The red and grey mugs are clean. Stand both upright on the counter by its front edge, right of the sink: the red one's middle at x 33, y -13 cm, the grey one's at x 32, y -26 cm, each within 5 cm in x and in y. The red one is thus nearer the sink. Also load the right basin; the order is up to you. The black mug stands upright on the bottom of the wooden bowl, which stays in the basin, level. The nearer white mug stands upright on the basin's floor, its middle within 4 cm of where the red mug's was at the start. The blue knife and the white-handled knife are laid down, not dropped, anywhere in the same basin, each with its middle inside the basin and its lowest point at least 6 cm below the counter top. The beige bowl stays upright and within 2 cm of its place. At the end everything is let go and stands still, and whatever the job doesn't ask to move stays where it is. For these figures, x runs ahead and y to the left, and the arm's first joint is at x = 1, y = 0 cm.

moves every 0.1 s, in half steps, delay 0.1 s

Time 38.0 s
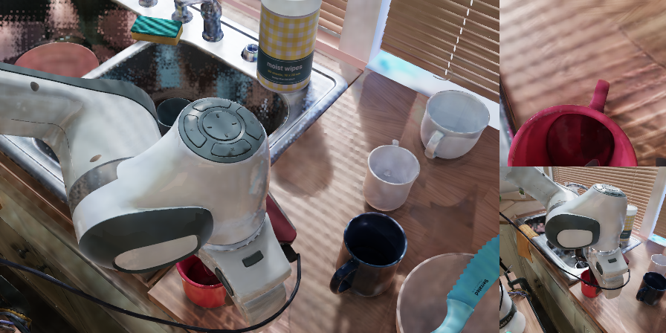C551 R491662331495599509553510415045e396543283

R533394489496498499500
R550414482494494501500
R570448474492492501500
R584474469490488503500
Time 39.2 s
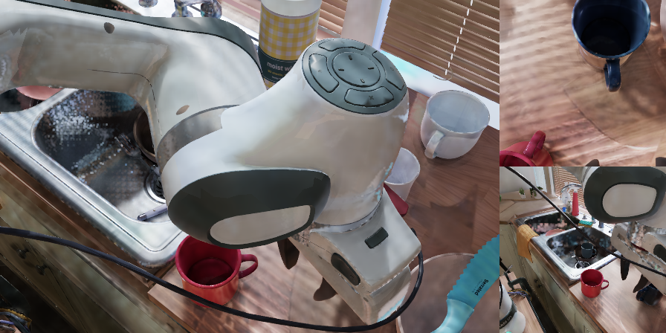C551 R518642322499600508562507422045e407541287

R611512471488484503500
R610512473489484505500
R610514473489484505500
R609514475491484506500
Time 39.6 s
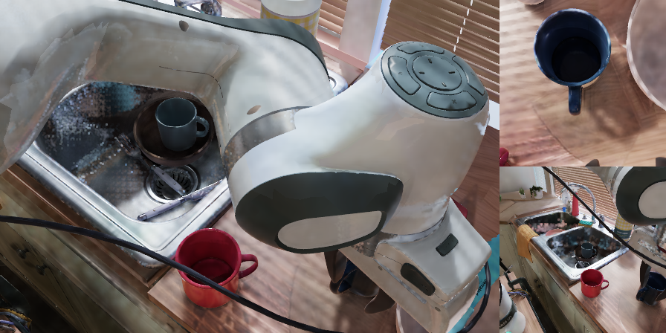C551 R532641317501600505567503426045e418541291

R609514477493486507500
R606516479494486505500
R581516489495488507500
R575518492495490507500
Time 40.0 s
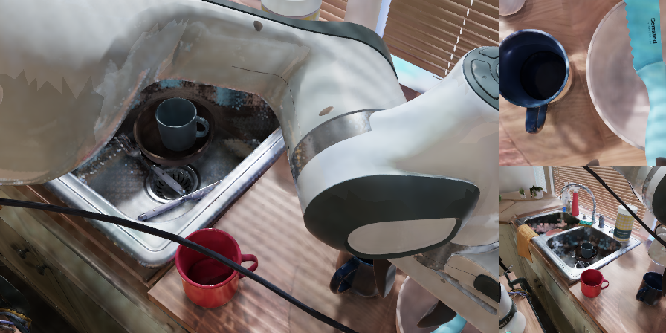C551 R545640313503600502571500429045e428542296

R565518495497490508500
R562516495497490508500
R555518495497492508500
R546528498497492508500
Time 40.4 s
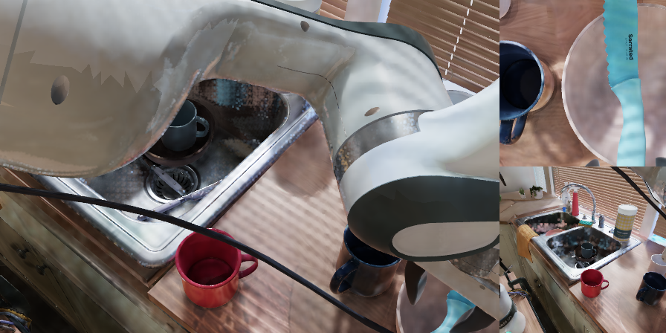C551 R552640311503600501573498432045e434544299

R536536501497494508500
R528540505499494509500
R525540506500494507500
R525540506498494506500
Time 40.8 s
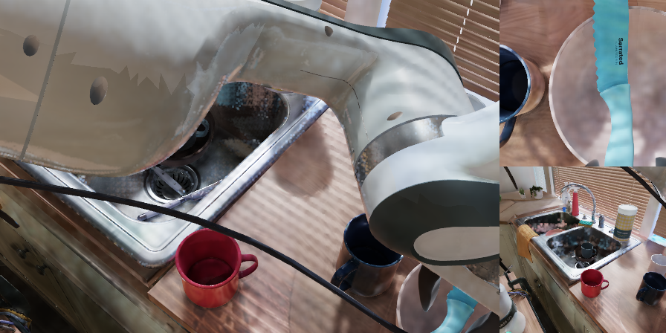C551 R555642310502600500574498433045e438545301

R527540504499496504500
R528538505499496504500
R528534505
R528530505
